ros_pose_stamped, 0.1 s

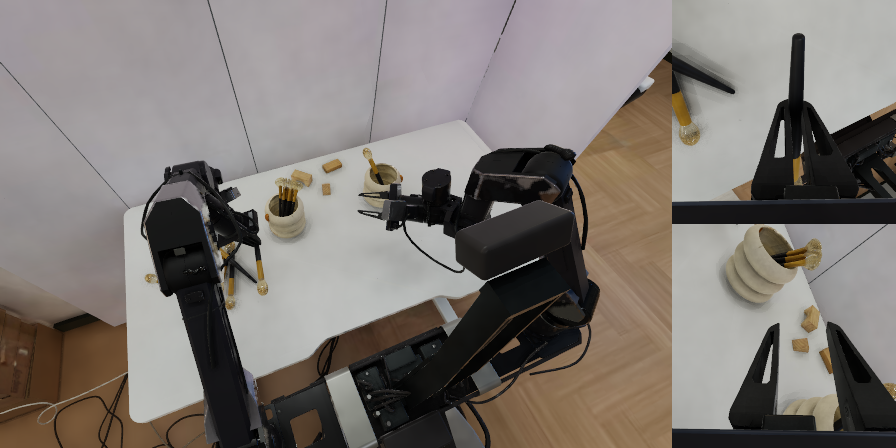R 375 -47 171, 63 74 -24, 65 -34 68, 35. L 398 224 123, -8 -40 -91, -15 -90 41, 11. Camera -44 193 802, 51 -21 -83, -37 -93 0
right_pose: {position: {x: 0.3749, y: -0.0475, z: 0.1714}, orientation: {x: -0.538, y: -0.574, z: -0.616, w: 0.030}}
right_gripper: {position: 0.0353}
left_pose: {position: {x: 0.3976, y: 0.2235, z: 0.1234}, orientation: {x: 0.975, y: -0.080, z: -0.025, w: 0.206}}
left_gripper: {position: 0.0107}

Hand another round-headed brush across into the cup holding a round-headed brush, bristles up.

right_pose: {position: {x: 0.3536, y: -0.0215, z: 0.1715}, orientation: {x: -0.468, y: -0.622, z: -0.628, w: 0.016}}
right_gripper: {position: 0.0360}
left_pose: {position: {x: 0.3872, y: 0.1981, z: 0.1296}, orientation: {x: 0.967, y: -0.081, z: -0.045, w: 0.239}}
left_gripper: {position: 0.0000}
